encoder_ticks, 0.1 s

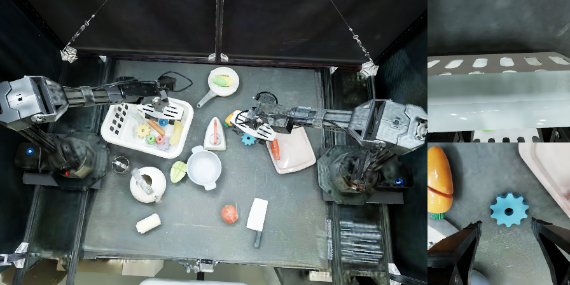R joints -21 11 25 1 51 94, 115 -122 36, 0 3 -100, -40 -92 -3, 59. L joints 30 9 30 1 51 -50, 159 183 31, 0 1 -100, -20 -98 -1, 44. Camera -164 -11 962, 26 1 -97, 5 -100 0
1813,2176,2337,2056,2627,3113,59,2387,2151,2392,2055,2632,1477,44

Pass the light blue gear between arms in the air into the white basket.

1806,2189,2344,2055,2625,3122,60,2389,2148,2392,2057,2639,1473,45
